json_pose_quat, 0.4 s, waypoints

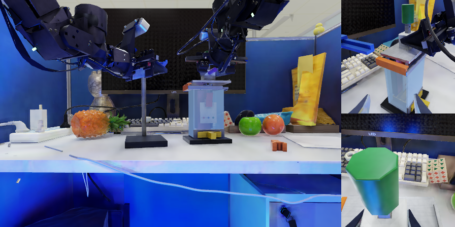R 565 -131 205, 93 13 -34, 14 -99 0, 38. L 476 18 199, 67 -74 -6, -74 -68 0, 41. Camera -38 -13 99, 100 0 -2, 0 -100 -1
{"right": {"position": [0.565, -0.131, 0.205], "rotation": [0.042, -0.817, -0.057, -0.572], "gripper": 0.038}, "left": {"position": [0.476, 0.018, 0.199], "rotation": [0.275, 0.666, -0.294, 0.628], "gripper": 0.041}}

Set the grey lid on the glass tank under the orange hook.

{"right": {"position": [0.566, -0.131, 0.199], "rotation": [0.042, -0.818, -0.058, -0.570], "gripper": 0.027}, "left": {"gripper": 0.042}}
